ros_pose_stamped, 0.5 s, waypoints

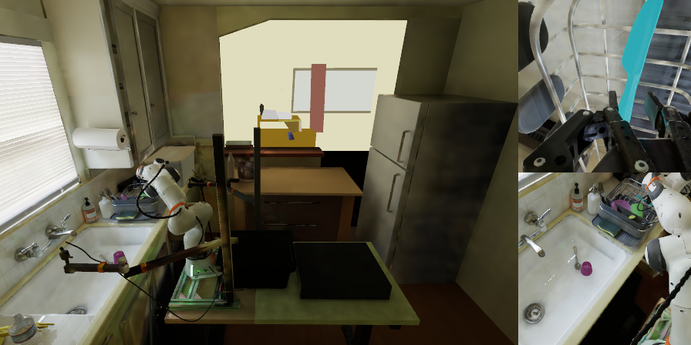R 517 -716 262, 41 -31 -86, 0 94 -34, 31. Camera -379 1182 1177, 2 -93 -37, -100 -2 0
pose: {position: {x: 0.5172, y: -0.7163, z: 0.2622}, orientation: {x: -0.035, y: 0.963, z: -0.170, w: 0.205}}
gripper: {position: 0.0306}

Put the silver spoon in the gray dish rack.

pose: {position: {x: 0.5053, y: -0.6702, z: 0.3394}, orientation: {x: -0.094, y: 0.936, z: -0.265, w: 0.213}}
gripper: {position: 0.0303}
